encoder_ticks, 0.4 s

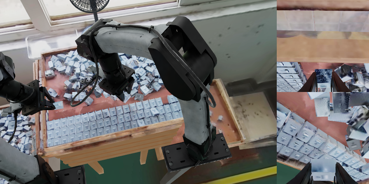R joints 40 110 82 -77 -1 1, 218 -40 83, -23 -16 -96, 63 -78 -2, 29. L joints 11 96 52 -52 25 -80, 254 206 46, 0 -43 -90, 100 3 -1, 19. Camera -116 -6 737, 45 -11 -88, -22 -97 1
2506,3304,2980,1167,2034,2059,29,2168,3138,2642,1462,2328,1136,19

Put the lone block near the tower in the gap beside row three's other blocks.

2446,3184,2842,1218,2124,1736,18,2162,3148,2620,1504,2338,1128,7
